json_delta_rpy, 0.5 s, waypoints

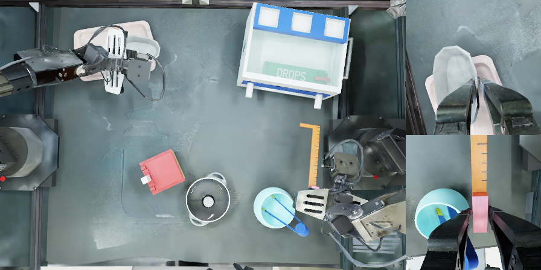R -109 -288 129, 9 -1 -100, -16 -99 0, 18. L 245 149 58, 27 -46 -85, -92 15 -37, 2. Camera 1 -1 861, 6 -3 -100, 0 -100 3

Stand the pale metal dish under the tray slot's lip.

{"right": {"position": {"x": 0.0, "y": 0.1, "z": 0.1}, "rotation": {"roll": 0.1, "pitch": 0.0, "yaw": 0.0}, "grip": 0.00}, "left": {"position": {"x": -115.8, "y": -172.8, "z": 0.6}, "rotation": {"roll": 0.2, "pitch": -1.0, "yaw": -0.8}, "grip": 0.00}}
